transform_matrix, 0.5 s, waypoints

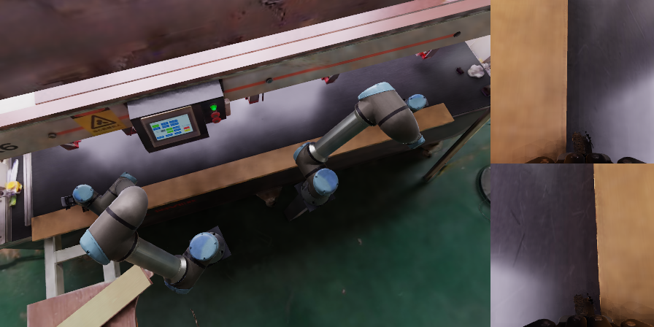R 165 -1012 11, 14 -46 -88, -95 18 -25, 0. L 511 791 12, 30 42 -86, 95 -19 24, 0. Camera -119 172 1387, 29 -15 -94, -46 -89 0
right matrix: -0.272 -0.952 0.138 0.165 -0.870 0.182 -0.459 -1.012 0.412 -0.245 -0.878 0.011; gripper: 0.000
left matrix: 0.058 0.953 0.297 0.511 0.887 -0.186 0.423 0.791 0.459 0.239 -0.856 0.012; gripper: 0.000

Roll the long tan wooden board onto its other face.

right matrix: -0.314 -0.921 0.229 0.141 -0.866 0.179 -0.468 -1.006 0.390 -0.345 -0.854 0.045; gripper: 0.040
left matrix: 0.016 0.922 0.387 0.490 0.899 -0.183 0.399 0.815 0.438 0.342 -0.832 0.046; gripper: 0.040
